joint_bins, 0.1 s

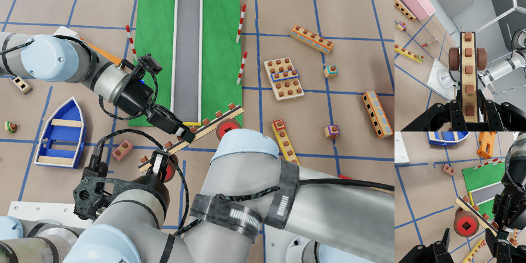R joints 162 -103 110 -105 -121 -6, 138 30 330, 52 -3 -85, 82 -24 51, 62. L joints -95 -83 -118 -126 28 88, 237 -23 306, -46 -85 -25, -52 3 85, 32. Camera -4 -44 900, 39 1 -92, 5 -100 1

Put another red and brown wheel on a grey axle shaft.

129 128 126 131 128 129 181 128 127 130 128 129 127 0
